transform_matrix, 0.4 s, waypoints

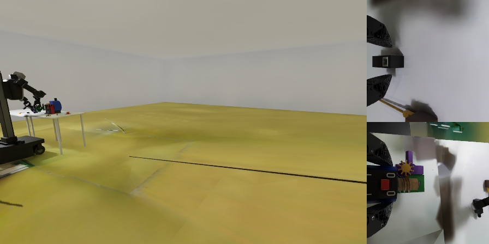R 325 82 114, 7 49 -87, 99 -10 2, 62. L 465 443 -7, 49 4 -87, -9 100 0, 50. Camera -1644 -3842 562, 90 38 -21, 39 -92 0
right matrix: 0.080 0.995 0.066 0.325 0.866 -0.102 0.490 0.082 0.494 0.018 -0.869 0.114; gripper: 0.062
left matrix: -0.865 -0.088 0.493 0.465 -0.078 0.996 0.041 0.443 -0.495 -0.002 -0.869 -0.007; gripper: 0.050

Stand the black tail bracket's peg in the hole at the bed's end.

right matrix: 0.079 0.995 0.067 0.325 0.865 -0.101 0.491 0.082 0.495 0.019 -0.869 0.114; gripper: 0.021
left matrix: -0.865 -0.091 0.494 0.466 -0.080 0.996 0.042 0.444 -0.496 -0.004 -0.868 -0.009; gripper: 0.000
